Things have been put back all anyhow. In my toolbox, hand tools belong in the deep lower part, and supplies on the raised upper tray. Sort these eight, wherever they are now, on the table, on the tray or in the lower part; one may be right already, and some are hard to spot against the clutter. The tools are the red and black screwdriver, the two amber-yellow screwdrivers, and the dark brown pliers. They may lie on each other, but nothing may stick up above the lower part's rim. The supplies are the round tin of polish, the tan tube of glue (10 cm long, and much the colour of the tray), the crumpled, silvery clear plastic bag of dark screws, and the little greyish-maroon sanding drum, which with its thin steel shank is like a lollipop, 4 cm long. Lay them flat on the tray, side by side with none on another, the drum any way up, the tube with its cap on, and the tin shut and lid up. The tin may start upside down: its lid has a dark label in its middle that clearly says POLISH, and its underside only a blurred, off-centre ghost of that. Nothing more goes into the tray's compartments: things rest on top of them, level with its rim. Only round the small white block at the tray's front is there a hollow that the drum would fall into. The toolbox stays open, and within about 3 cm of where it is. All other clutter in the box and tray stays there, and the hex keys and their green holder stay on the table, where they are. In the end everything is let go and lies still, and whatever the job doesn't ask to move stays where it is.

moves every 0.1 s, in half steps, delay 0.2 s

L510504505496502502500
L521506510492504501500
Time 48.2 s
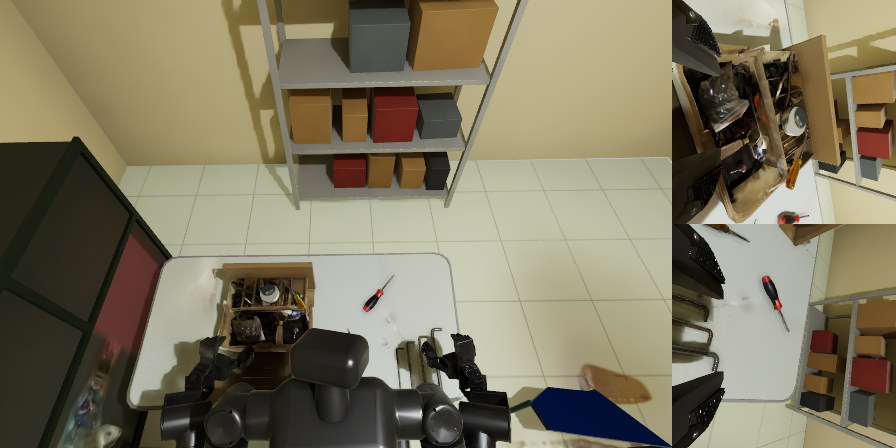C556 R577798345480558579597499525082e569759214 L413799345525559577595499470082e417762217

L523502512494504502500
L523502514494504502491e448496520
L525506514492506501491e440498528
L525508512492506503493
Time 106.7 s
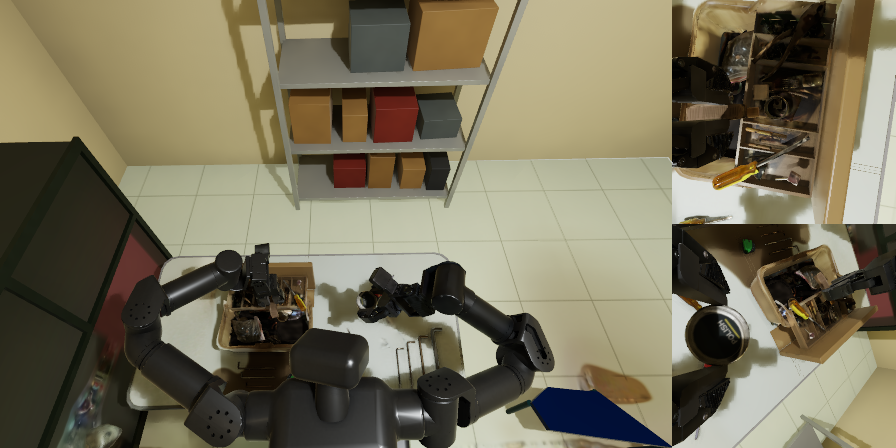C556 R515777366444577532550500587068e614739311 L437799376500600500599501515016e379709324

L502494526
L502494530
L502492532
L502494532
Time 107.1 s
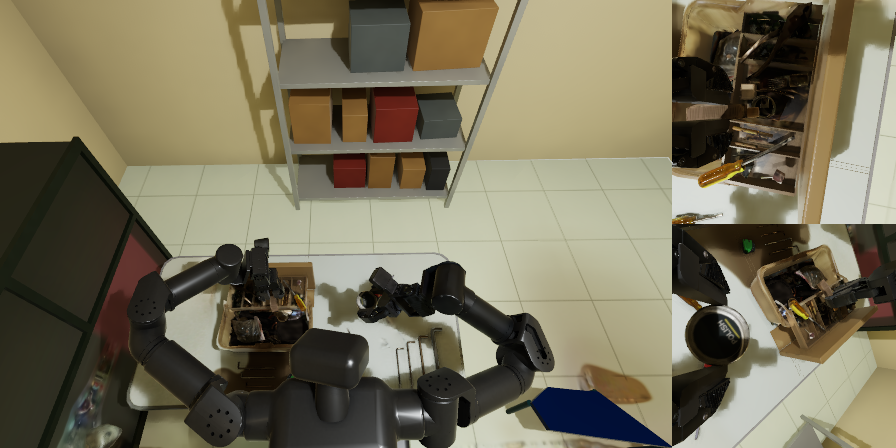C556 R515777366444577532550500587068e614739311 L437799381500600500599500516016e382709326

L502494526500498500490
L502498524e511516513
L502504524e511520513
L504506524
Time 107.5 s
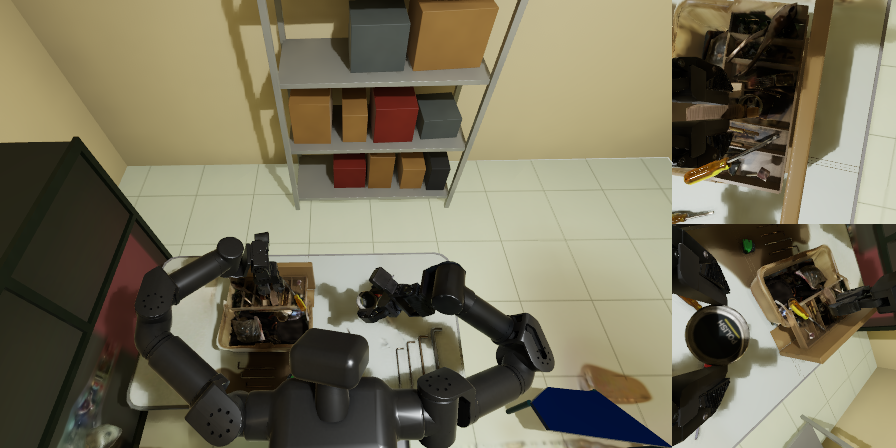C556 R515777366444577532550500587068e614739311 L436798386500600500599500517016e384709330

L502504522
L503500516
L501504510
L503508508
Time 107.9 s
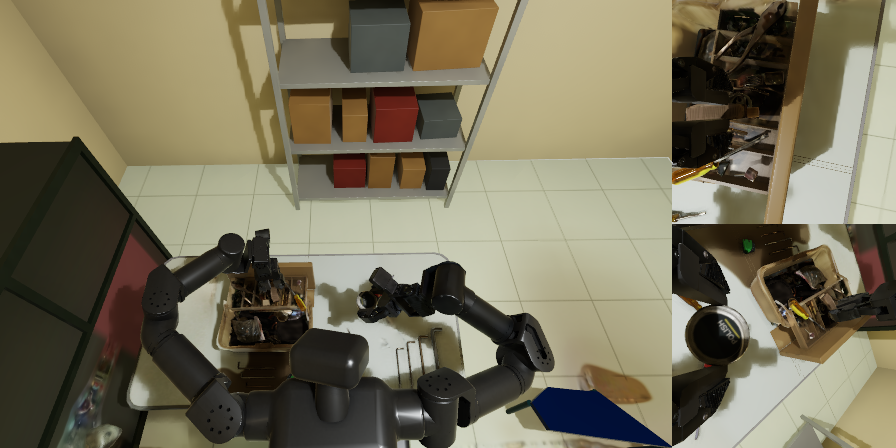C556 R515777366444577532550500587068e614739311 L436800390500600500598500517016e386712332

L504512506e500518502
L504510506e500520502
L502508504500498498490
L500506506
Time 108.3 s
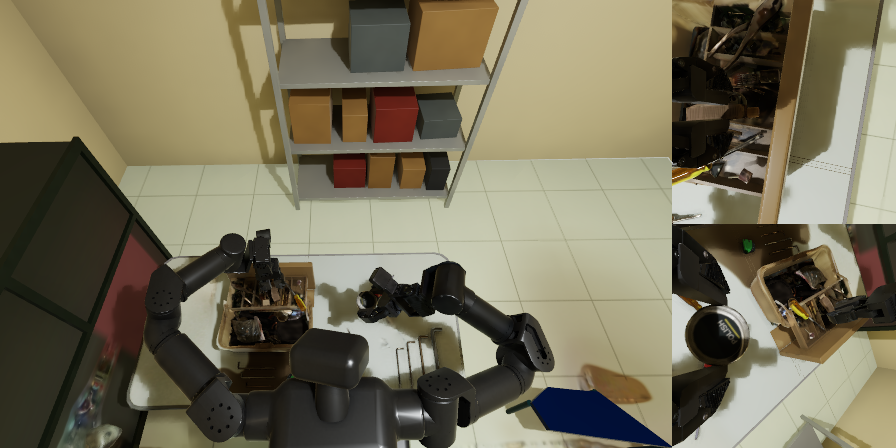C556 R515777366444577532550500587068e614739311 L437803391500600500599500517016e387713333

L502506506
L502504506
L504504506
L502504504
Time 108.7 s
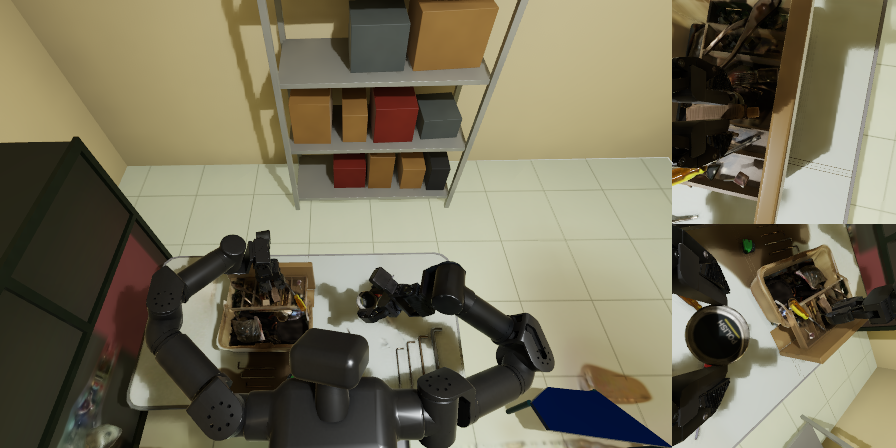C556 R515777366444577532550500587068e614739311 L436805391500600500598500518016e387715333

L504506502e498518500
L502506502e498520500
L502506502
L500504504
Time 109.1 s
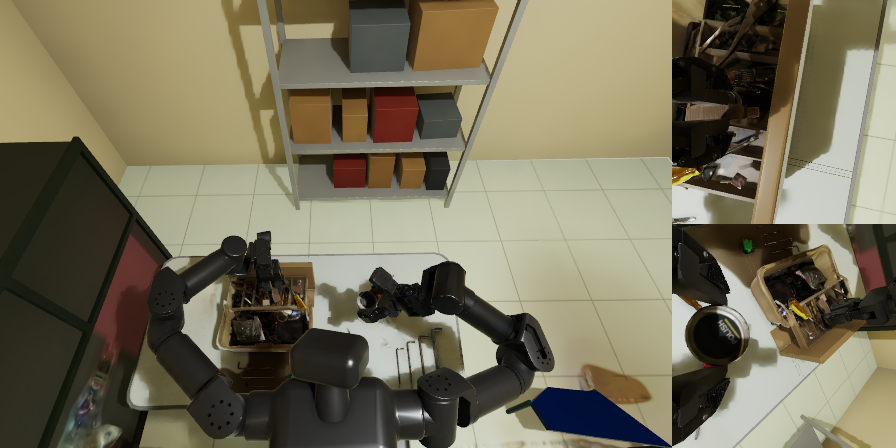C556 R515777366444577532550500587068e614739311 L437807392500600500598500518016e387717333

L502504504
L504506504
L504502502
L502500502502500500517
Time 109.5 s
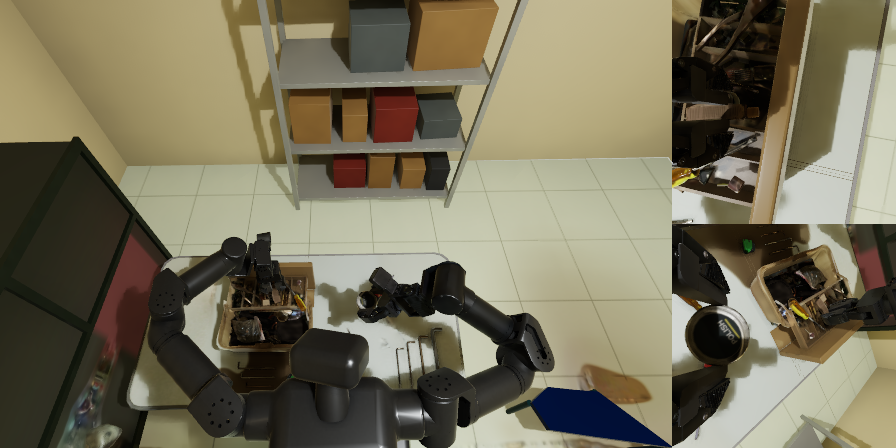C556 R515777366444577532550500587068e614739311 L436809392500600500598500518016e387719333

L502498502502500500517
L502498502500500500515
L502498502500500500507
hold
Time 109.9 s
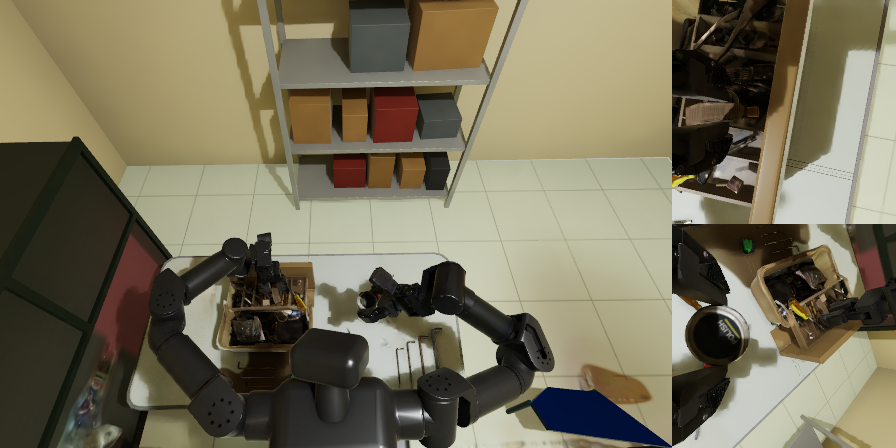C556 R515777366444577532550500587068e614739311 L436809392500600500598500518030e387719333

hold
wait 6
L500478500500498500500
L498458500500494500500
L488450503502484498500
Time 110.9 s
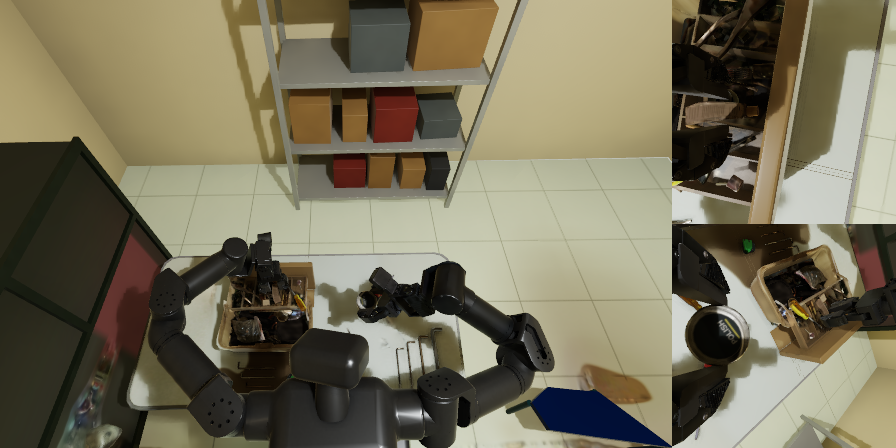C556 R515777366444577532550500587068e614739311 L436808392500600500598500518032e387718332

L476456502502476498500
L470474498500476500505
L470490498500480500505
L470498498500480500500
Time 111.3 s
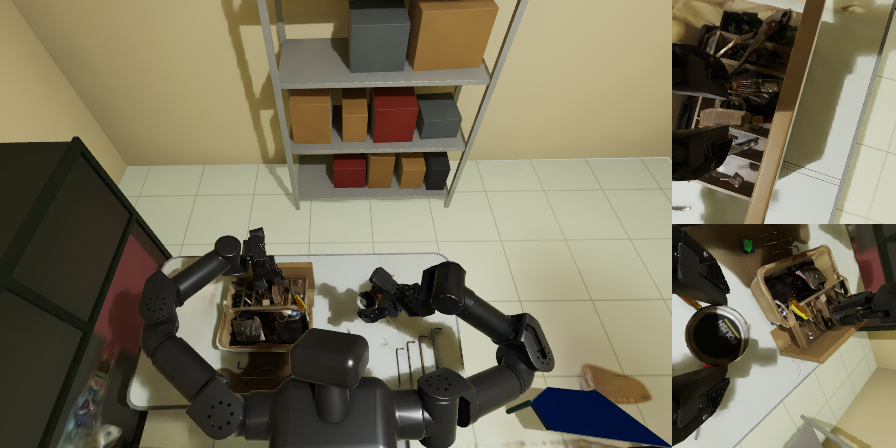C556 R515777366444577532550500587068e614739311 L433799392500600500595500532033e383716329

L472500496500482500500
L474502496500482500500
L472506496498482500500
L468508496498482500500
